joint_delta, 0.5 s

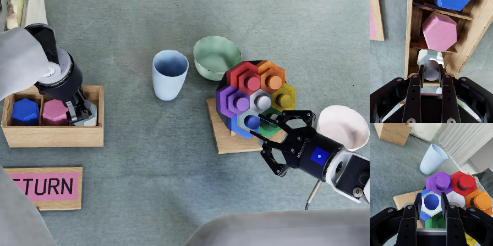R joints -21 -35 54 -90 88 0 4, 430 -121 107, 73 58 -36, 66 -47 58, 33. L joints -71 28 -102 -49 139 43 21, 501 224 86, 18 -26 -95, 97 19 13, 28. Camera -24 178 845, 53 -17 -83, -11 -99 13

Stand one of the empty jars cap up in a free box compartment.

R500500500500500500500499 L513485496530485501477472
